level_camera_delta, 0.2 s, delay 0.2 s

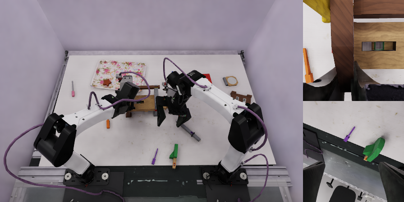R 78 799 384, -36 92 -15, 92 38 12, 86. L -116 853 516, -3 71 71, 100 1 4, 14. Camera 952, 0 85 53, 100 0 0

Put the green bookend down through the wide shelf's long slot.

R533528454486525465501 L500500500500500500497
